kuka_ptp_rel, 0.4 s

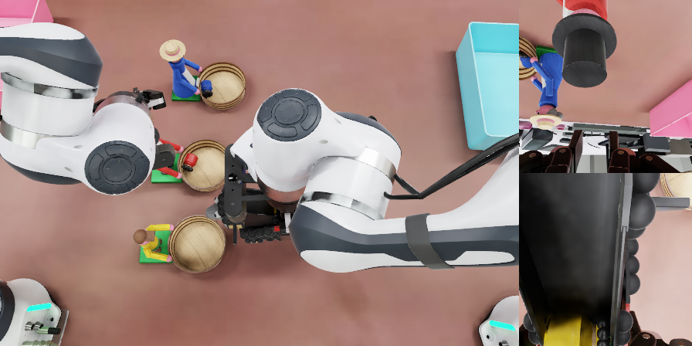R joints 41 10 27 -125 -4 132 -23, 202 -28 175, -2 -3 -100, 100 8 -2, 73. L joints -56 -14 4 -151 68 128 63, 399 281 251, 69 30 -66, -33 94 8, 25. Camera -4 -1 896, 36 3 -93, 3 -100 -2

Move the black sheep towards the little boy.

R: PTP_REL {A1 1.23, A2 1.10, A3 0.29, A4 -1.25, A5 -0.93, A6 1.89, A7 2.35}
R: GRIP(32.2)
L: GRIP(23.8)
